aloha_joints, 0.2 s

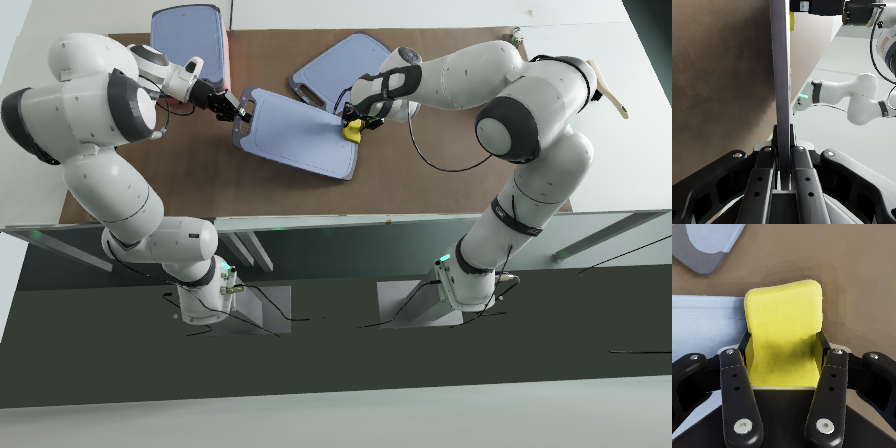R joints 36 8 -2 -136 39 155 10, 446 -76 28, 6 37 -92, -15 -91 -38, 51. L joints -7 5 12 -131 -55 88 48, 409 252 144, -32 -86 -39, -6 -40 92, 8. Camera -289 23 1041, 36 -2 -93, -4 -100 1
[-0.130, 0.082, 0.204, -2.278, -0.955, 1.544, 0.836, 0.09, 0.622, 0.132, -0.040, -2.376, 0.682, 2.698, 0.172, 0.58]

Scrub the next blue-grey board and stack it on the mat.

[-0.134, 0.081, 0.204, -2.284, -0.951, 1.547, 0.845, 0.00, 0.662, 0.202, -0.031, -2.279, 0.610, 2.665, 0.288, 0.13]
